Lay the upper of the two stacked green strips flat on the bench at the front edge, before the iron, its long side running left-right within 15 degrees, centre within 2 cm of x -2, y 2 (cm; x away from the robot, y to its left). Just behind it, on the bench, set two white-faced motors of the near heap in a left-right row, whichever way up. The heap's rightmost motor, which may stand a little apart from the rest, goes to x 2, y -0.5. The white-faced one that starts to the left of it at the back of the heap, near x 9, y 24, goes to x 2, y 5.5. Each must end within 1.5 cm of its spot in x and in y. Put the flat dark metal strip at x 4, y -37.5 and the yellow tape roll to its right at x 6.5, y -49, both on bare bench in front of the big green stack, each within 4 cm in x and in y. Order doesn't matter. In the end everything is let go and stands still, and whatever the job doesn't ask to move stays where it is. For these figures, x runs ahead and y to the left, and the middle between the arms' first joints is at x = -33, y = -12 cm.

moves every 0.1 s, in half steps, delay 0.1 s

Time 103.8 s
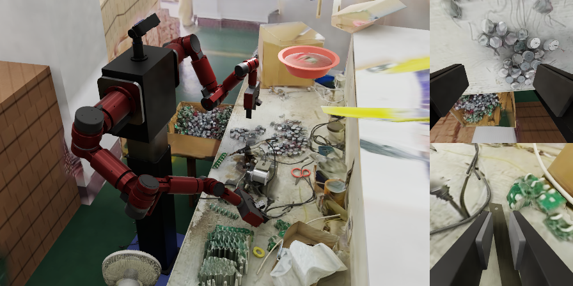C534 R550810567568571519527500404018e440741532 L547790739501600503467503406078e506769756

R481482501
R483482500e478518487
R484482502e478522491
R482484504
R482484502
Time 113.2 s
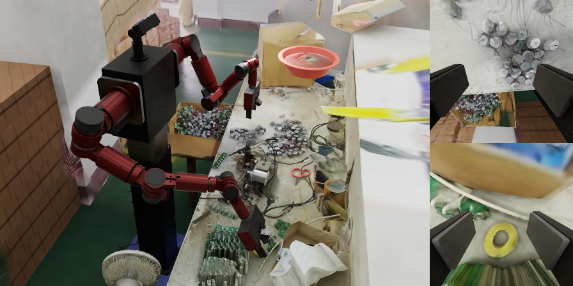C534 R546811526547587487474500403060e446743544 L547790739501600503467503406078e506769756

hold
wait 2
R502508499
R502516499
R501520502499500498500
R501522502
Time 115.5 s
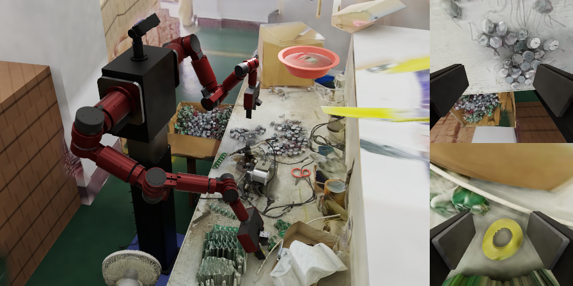C534 R545815527545588488475499403060e447743546 L547790739501600503467503406078e506769756

R498502501502502506500
R498502501
R499500503e507494506
R497504497e503496503
R498504501e503496501
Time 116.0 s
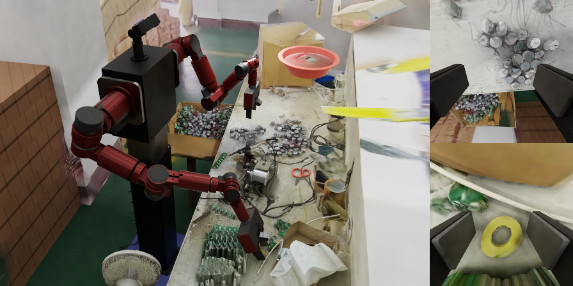C534 R544815527543590488474499403060e448742548 L547790739501600503467503406078e506769756

R496504501e502496499
R496504500
R496504500e501498497
R494504500e499498496
R494506500
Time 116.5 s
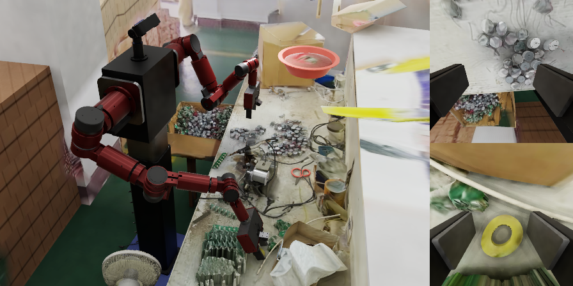C534 R544815527543589488475499403060e447743547 L547790739501600503467503406078e506769756

R496506500503502501495e503496503
R497504499503502501495e506494504
R497504499501502502490
R497504497503502501490
R498500501500502500490
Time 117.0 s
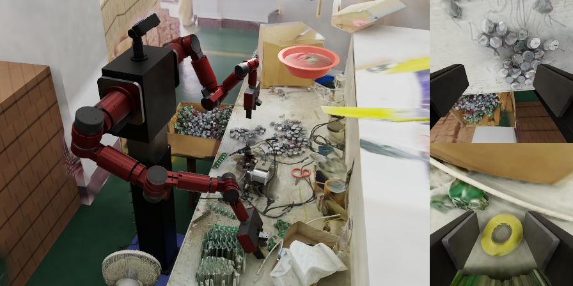C534 R544815528542590488475499403049e447742547 L547790739501600503467503406078e506769756

R497498497502502499490
R497498499503500501490
R500500500500500500495
R501500502500500500495
R497502499500502500495
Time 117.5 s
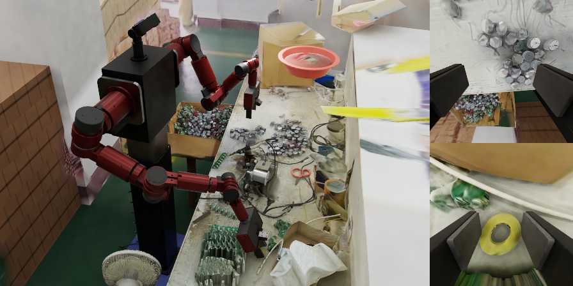C534 R543815528542590489475500403045e447742546 L547790739501600503467503406078e506769756

R500500500500500500505
hold
hold
hold
hold
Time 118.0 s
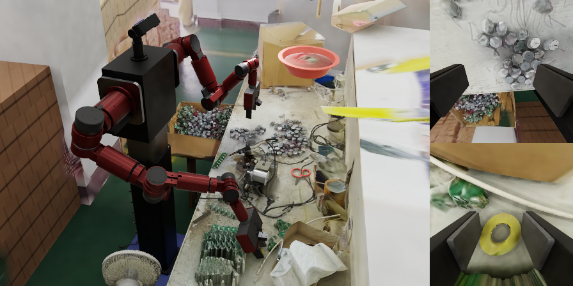C534 R543815528542590489475500403045e447742546 L547790739501600503467503406078e506769756

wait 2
R500494500500500500507
R500490500
R502488499
R502486499
R502490499
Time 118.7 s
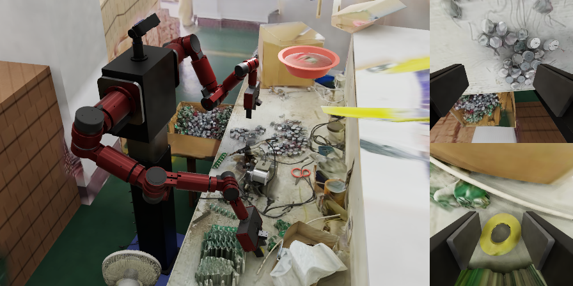C534 R543813528542590489475500403046e447742545 L547790739501600503467503406078e506769756

hold
hold
hold
R500490500
R500478500
R497476499
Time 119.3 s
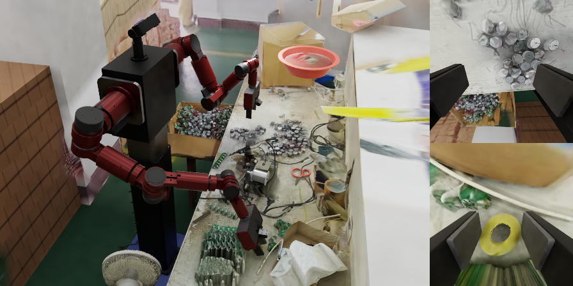C534 R543811528542590489475500403046e446741543 L547790739501600503467503406078e506769756

R494478502
R488480502
R484482504
R482486502
R482486502
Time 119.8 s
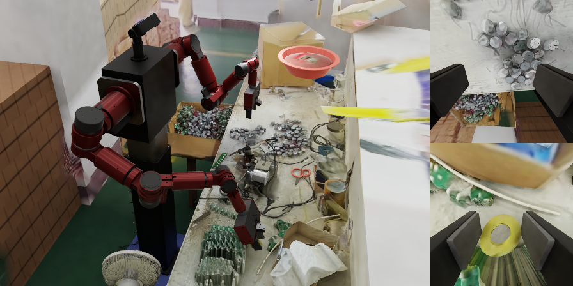C534 R540805529542590489475500403045e443741537 L547790739501600503467503406078e506769756

R482484504
R482484504
R482486504e485516493
R482486504e486518497
R485486510
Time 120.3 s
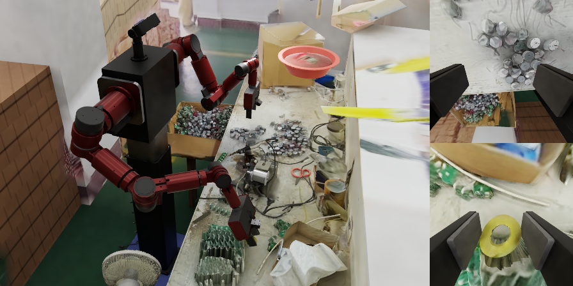C534 R535801530542590489474500403045e439743533 L547790739501600503467503406078e506769756

R483484506
R482486504
R482486504
R482484504e489516500
R482484504e491518503
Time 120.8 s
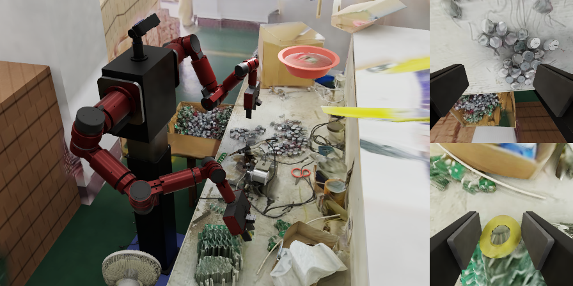C534 R531796531542590489474500403045e436745530 L547790739501600503467503406078e506769756

R490494508
hold
hold
hold
R491500503498498501500e495502498
R469498507495490504500e481510488
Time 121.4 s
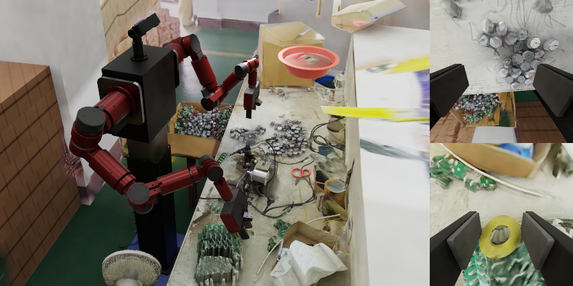C534 R529795532542590489475500403045e434747530 L547790739501600503467503406078e506769756

R442496511494482507500e466514476
R429492509492480507500e455516472
R431492504491482505500e459514475
R455494504495488504500e470508483
R483500500e489502493
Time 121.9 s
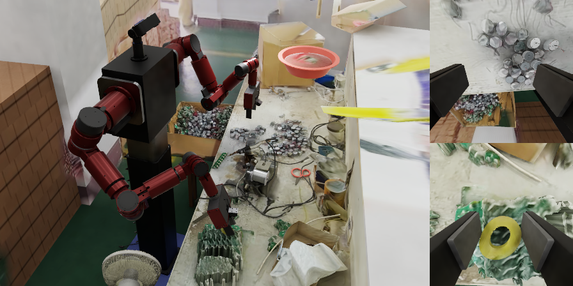C534 R513793535539592489490492401045e426751525 L547790739501600503467503406078e506769756

hold
hold
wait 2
R492502507e494508502
R470504524503494501500e482528509
R443506542505490502500e466550519
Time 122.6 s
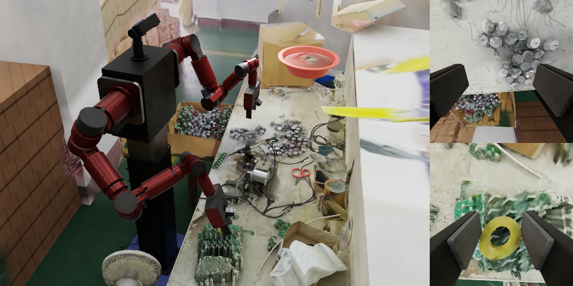C534 R510793536538592490492492401045e423753525 L547790739501600503467503406078e506769756

R423508546507492502500e453564528
R409506536509496501500e440572535
R399502520509502501500e434568540
R401502504508508499500e434558540
R418502496506508500500e444544533
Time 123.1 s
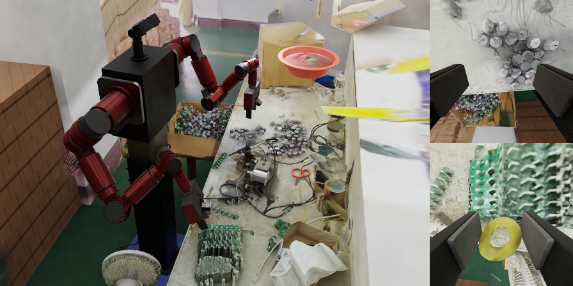C534 R487793543538593496494497400045e410768532 L547790739501600503467503406078e506769756

R445502497504506500500e465526521
R481502501e486510507
hold
hold
hold
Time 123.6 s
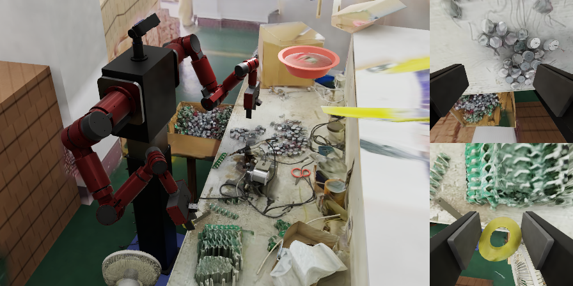C534 R478793542537593496491500400045e403773536 L547790739501600503467503406078e506769756

hold
R500512500
R500524500
R498528501e475492479
R500528500e475488473
R497526492
R497526497
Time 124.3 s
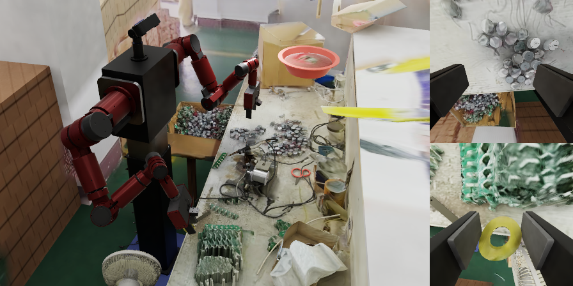C534 R478799542538592497491500400045e398773533 L547790739501600503467503406078e506769756

R498528501
R498526501e482488479
R497524499e484484474
R497520492
R499512498
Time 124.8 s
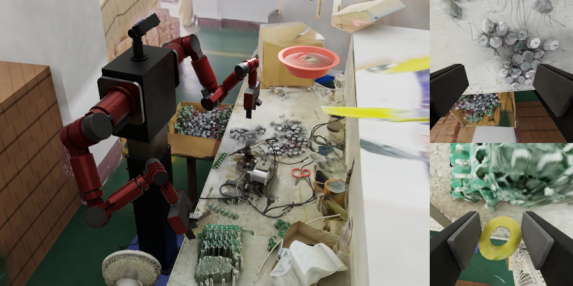C534 R478806542538593497491500400045e394771531 L547790739501600503467503406078e506769756

R500512500
R500514500e492490484
R500514500e493486481
R500512494
R499512498
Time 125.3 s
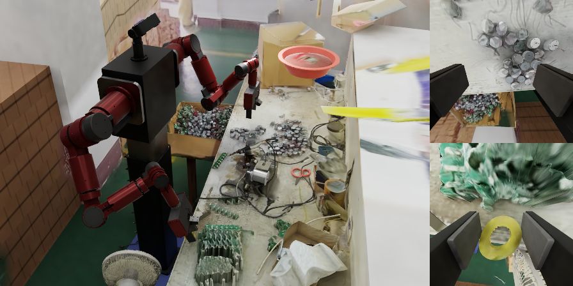C534 R478810542538593497491500400045e392770529 L547790739501600503467503406078e506769756

R500508500
R502506499
R502508499e499488485
R502508499e498488484
R500506496
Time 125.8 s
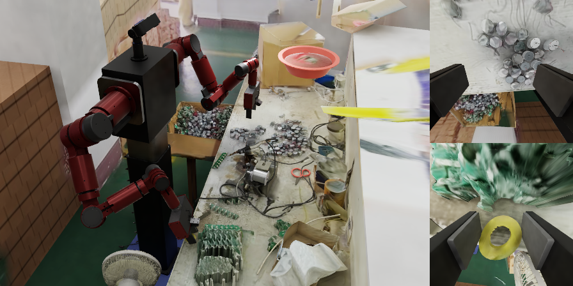C534 R479812542538593497491500400045e391769528 L547790739501600503467503406078e506769756

R502506499
R502506499
R502504499
R502504499e502490489
R502504499e502490489
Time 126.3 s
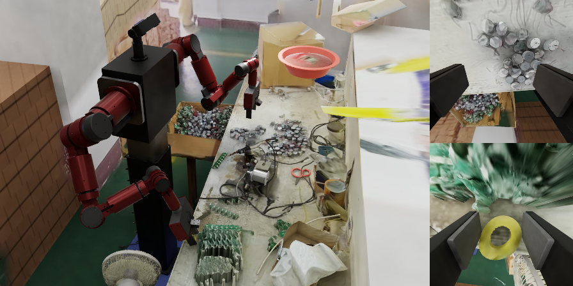C534 R479813542537593497491500400045e391769527 L547790739501600503467503406078e506769756

R503502497
R504502499
R504502499
R504502499
R504502500
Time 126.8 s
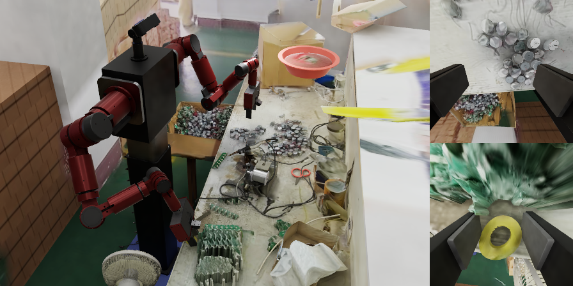C534 R480814542537593496491500400045e391768526 L547790739501600503467503406078e506769756

hold
R504502499e502490489
R504504499e504490488
R503502497
hold
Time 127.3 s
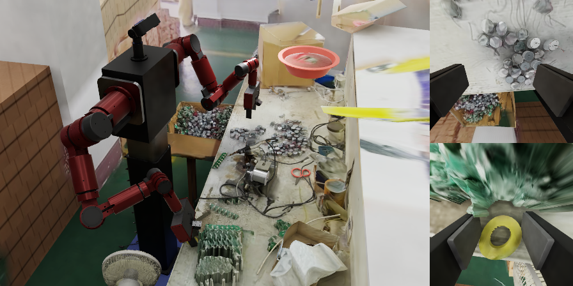C534 R481815542537593497491500400045e392767525 L547790739501600503467503406078e506769756

R502500499500500500516
R502500499500500500516
hold
hold
hold
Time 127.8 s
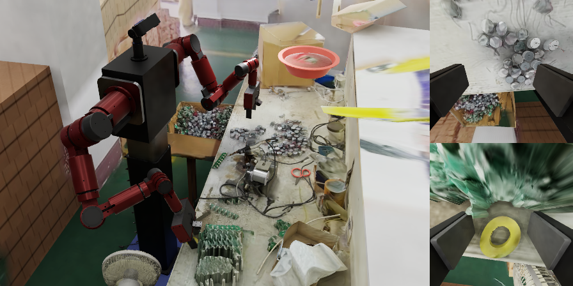C534 R481815542537593496491500400061e392767525 L547790739501600503467503406078e506769756

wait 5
R504498500
R509496501500504500500
R511496500
R513498501500504500500
R509498501
R507498502500504500500
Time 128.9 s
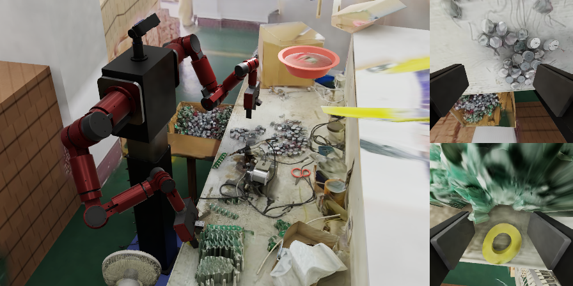C534 R483815542537593495488500401061e395767526 L547790739501600503467503406078e506769756

R508500499
R511500500500502500500
R509500501
R507500502502504499500
R506500500
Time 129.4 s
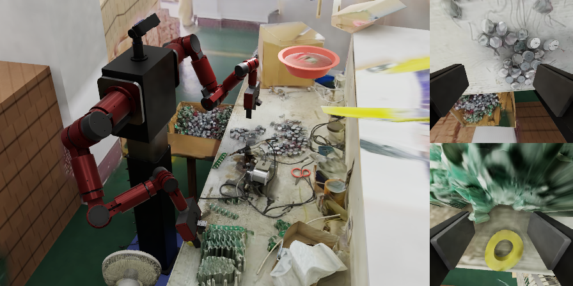C534 R485815542537593495485500401061e398767526 L547790739501600503467503406078e506769756

R506498500
R506498500500502500500
R506500500
R504500500500502500500
R504500499
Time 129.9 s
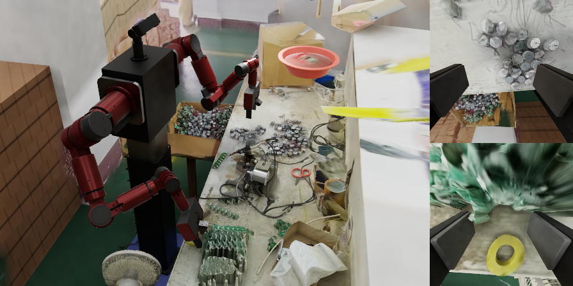C534 R487814542537593494483500401061e399767527 L547790739501600503467503406078e506769756

R504500500
R504500500500502500500
R504500500
R504500500500502500500
R504500500
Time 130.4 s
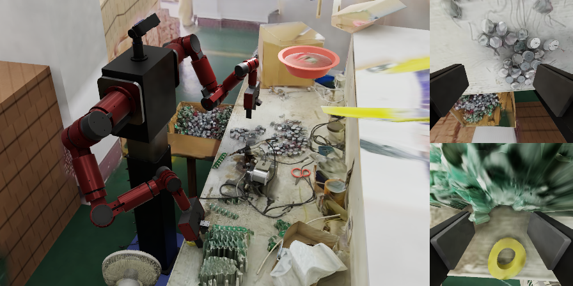C534 R488815542537593494482500402061e400767527 L547790739501600503467503406078e506769756

R504500500500502500500
R504500500
R504500500
hold
hold
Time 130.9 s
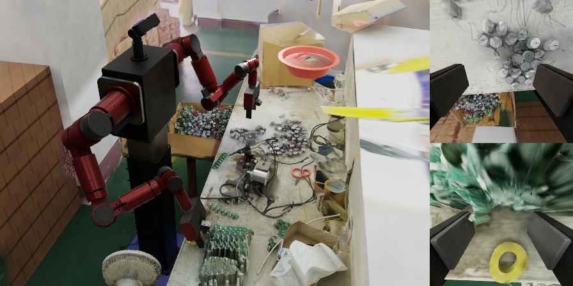C534 R489815542536593493481500402061e401767528 L547790739501600503467503406078e506769756

hold
hold
R494490500 L500500500500500500460
R490480502 L500500500500500500460
R494486500 L500500500500500500471
R496488500 L500500500500500500489
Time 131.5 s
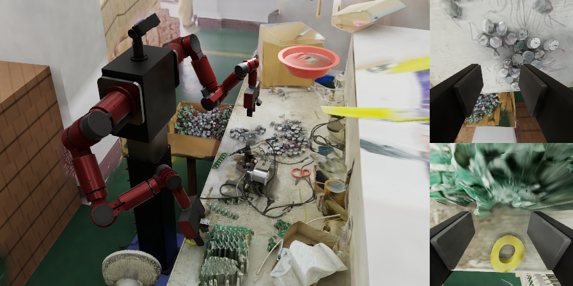C534 R488812542536593493481500402061e401767527 L547790739501600503467503406039e506769756

R494484500 L500500500500500500495
R494484502
R496486501
R496486500
R496488500
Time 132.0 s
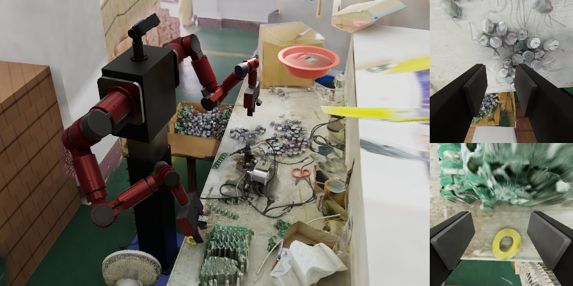C534 R486809543536593493481500402061e401767527 L547790739501600503467503406032e506769756

R496490500
R496490500
R498490501
R498490501
R498492501
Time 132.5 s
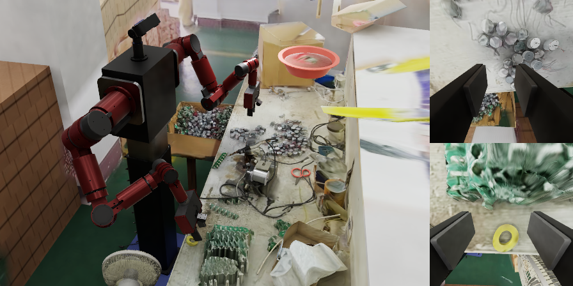C534 R485806543536593493481500402061e401766526 L547790739501600503467503406032e506769756

R497494499
R497494499
R498494501e501506508
R498494501e502508510 Le496502489
R499496503 Le496502489
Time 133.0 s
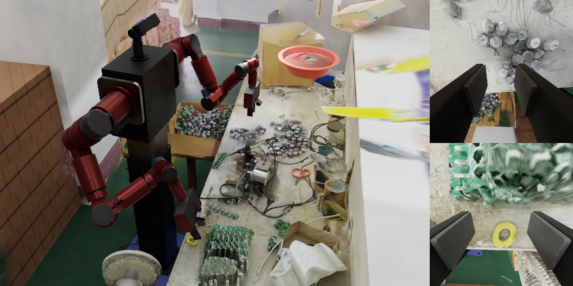C534 R485804543536593493481500402061e402766526 L547790740501600503467503406032e505769756

R498496501
R498496501
R498496501
R498496501
R500496500
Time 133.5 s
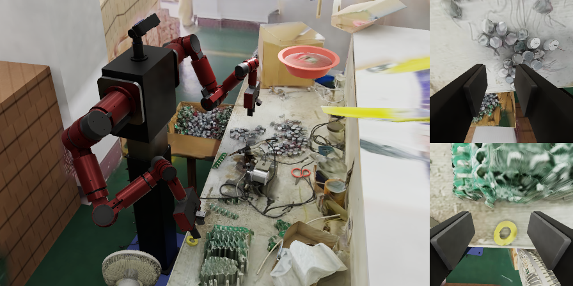C534 R484803543536593493481500402061e402767527 L547790739501600503467503406032e505769755

R499496498
R497494499
R498494501
R498496501
Re502508510
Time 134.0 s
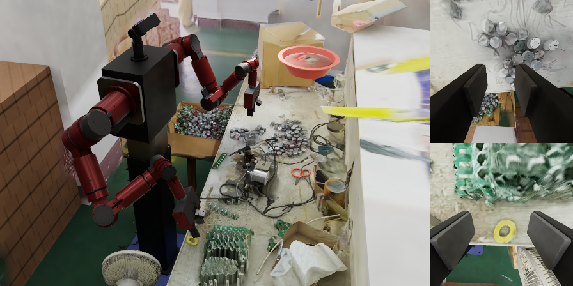C534 R484802543536593493481500402061e402767527 L547790739501600503467503406032e505769755

Re502508510 Le496500489
Le496500489
hold
hold
hold
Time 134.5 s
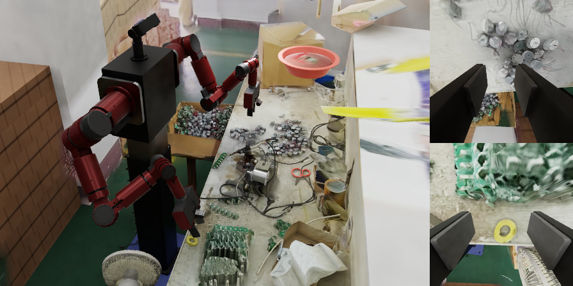C534 R484801543537593493481500402061e402767528 L547790739501600503467503406032e505769754

hold
hold
hold
hold
L500506494499500498500e494504496
L501524474495502493500e478516487
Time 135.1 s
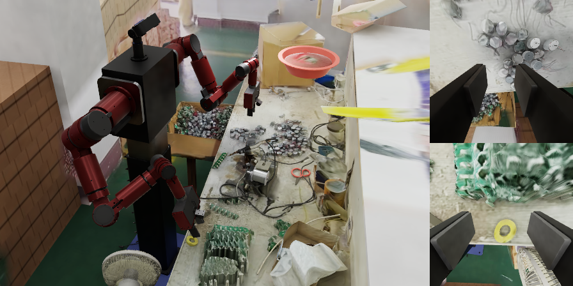C534 R484801543537593493481500402061e402767528 L547790739502600503467503406032e503770753

L501542451491502488500e456528478
L497556435490502485500e437538468
L496560425488504479500e420540461
L490556421487504477500e406538460
L487546424487502475500e402532460
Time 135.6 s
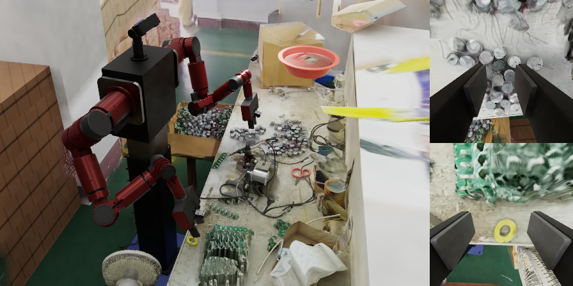C534 R484801543537593493481500402061e402767528 L548802724519598493466500406032e489777746

L488532432488502474500e400524460
L486520444490502478500e408514464
L488508457490500480500e421506470
L490502474494498485500e439502478
L492502484497498492500e464500488
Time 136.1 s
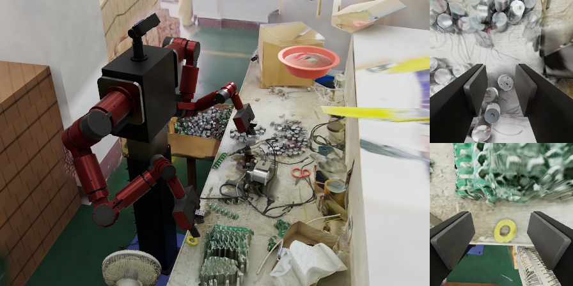C534 R484801543537593493481500402061e402767528 L547807709542589484465500406032e466782737

L495502493e485500495
hold
hold
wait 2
L500508500
L500516500
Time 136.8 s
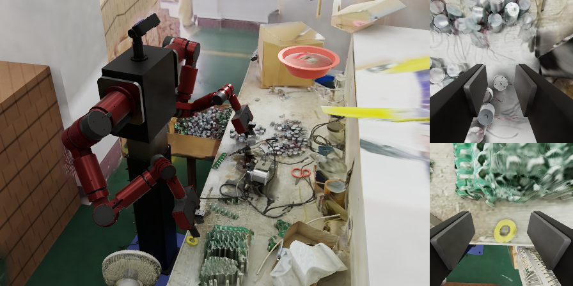C534 R484801543537593493481500402061e402767528 L547807707544588484466500406032e462782735

L499520503
L499520503
L499512503
L498510501
L500514500
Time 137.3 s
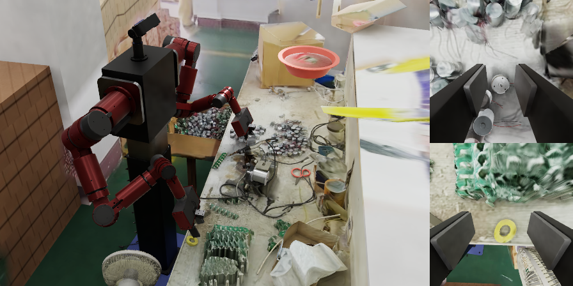C534 R484801543537593493481500402061e402767528 L547811707544588484465500406032e460783737

L501512502e501504515
L501508502
L500508500
L498506501500500500484
L499502503500500500484
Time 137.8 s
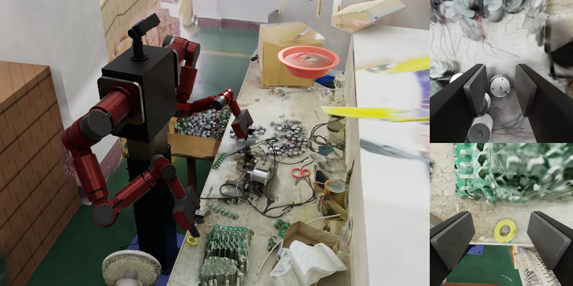C534 R484801543537593493481500402061e402767528 L547814707544588484466500406028e460783739

L500500500500500500493
L500500500500500500493
L500500500500500500493
L500490500
L500478500
L501472497
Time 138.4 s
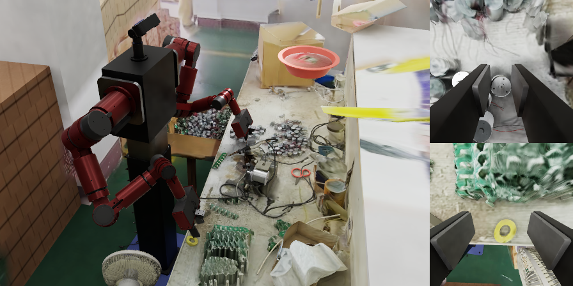C534 R484802543537593493481500402061e402767528 L546813708544589484466500406023e460783739

L501472497
L502484499
L502496499
hold
hold
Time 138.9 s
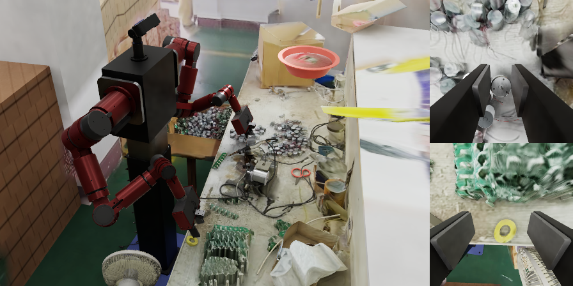C534 R484802543537593493481500402061e402767528 L547808707544588484466500406023e461782736

L472506483501504504490e481498490
L414514451504512511490e440492469
L377512433504516516490e412482453
L399504446500510513490e426482461
L455500476498504505490e467490485
L492500495
